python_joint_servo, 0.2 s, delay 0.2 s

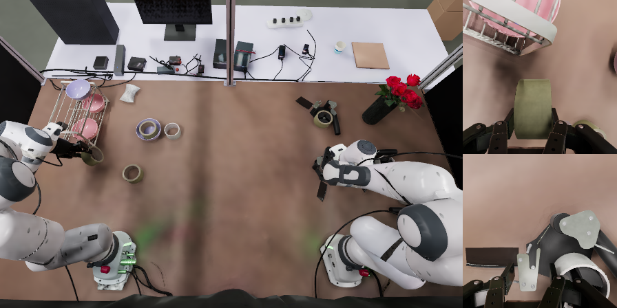R joints -50 -8 58 -164 15 159 -75, 351 -508 66, 0 -1 -100, 93 -36 0, 52. L joints 16 7 14 -139 -32 137 36, 430 724 116, 13 -31 -94, 32 -89 34, 49. Camera 3 3 1182, 38 -1 -92, 1 -100 1
right.servo_j([-0.875, -0.131, 1.005, -2.861, 0.257, 2.769, -1.313])
right.gripper.move(0.052)
left.servo_j([0.286, 0.116, 0.247, -2.417, -0.558, 2.394, 0.631])
left.gripper.move(0.049)

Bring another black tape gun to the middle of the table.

right.servo_j([-0.954, -0.045, 1.046, -2.874, 0.114, 2.843, -1.197])
left.servo_j([0.563, 0.422, 0.271, -2.127, -0.856, 1.911, 1.054])
left.gripper.move(0.009)
